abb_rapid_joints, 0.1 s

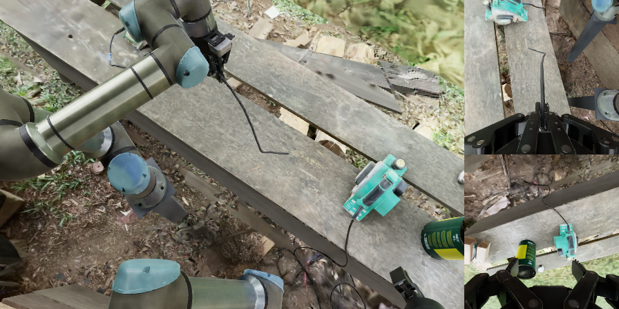R joints 44 -126 111 -95 -70 -40, 375 -370 418, 46 2 -89, 3 100 4, 87. L joints 88 -109 106 -90 -108 -97, 370 343 350, 3 -31 -95, -100 -10 0, 7. Camera 104 -70 1202, 17 23 -96, 79 -61 0
T_ROB_R: MoveAbsJ [43.7,-125.9,111.3,-95.1,-70.1,-39.6], vmax, fine, tool0;
T_ROB_R: g_MoveTo 87.4;
T_ROB_L: MoveAbsJ [87.6,-108.8,105.8,-90.5,-107.9,-97.4], vmax, fine, tool0;
T_ROB_L: g_MoveTo 7.3;

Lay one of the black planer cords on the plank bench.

T_ROB_L: MoveAbsJ [87.0,-105.7,109.2,-97.5,-108.4,-98.7], vmax, fine, tool0;
T_ROB_L: g_MoveTo 0.2;
